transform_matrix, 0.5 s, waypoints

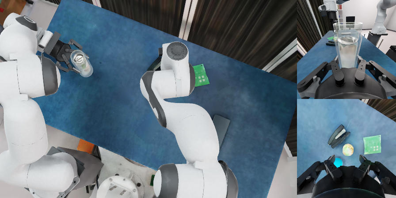R 560 60 101, -3 2 -100, 59 -81 -3, 85. L 419 403 104, 7 -92 -38, -100 -8 1, 59. Camera 218 -64 1473, 16 11 -98, 53 -85 -1
right matrix: 0.808 0.588 -0.029 0.560 0.589 -0.808 0.015 0.060 -0.015 -0.030 -0.999 0.101; gripper: 0.085
left matrix: 0.040 -0.997 0.067 0.419 -0.380 -0.077 -0.922 0.403 0.924 0.011 -0.382 0.104; gripper: 0.059

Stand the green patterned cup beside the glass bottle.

right matrix: 0.779 0.628 -0.008 0.568 0.628 -0.779 -0.003 0.057 -0.008 -0.003 -1.000 0.088
left matrix: 0.022 -0.997 0.074 0.421 -0.344 -0.077 -0.936 0.403 0.939 -0.004 -0.344 0.099; gripper: 0.020
